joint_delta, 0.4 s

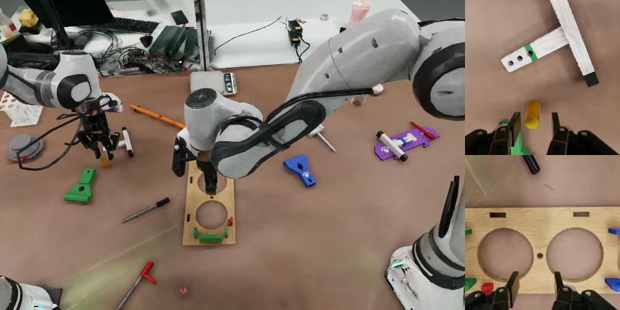R joints 35 28 26 -111 -17 135 -13, 292 14 83, 0 0 -100, 100 -7 0, 46. L joints -5 23 -12 -122 5 128 -10, 476 380 49, -27 4 -96, -19 -98 1, 41. Camera -202 3 857, 62 -6 -79, -10 -99 0

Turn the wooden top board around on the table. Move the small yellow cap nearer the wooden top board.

R520559476518469543527499 L496512507477518540491499
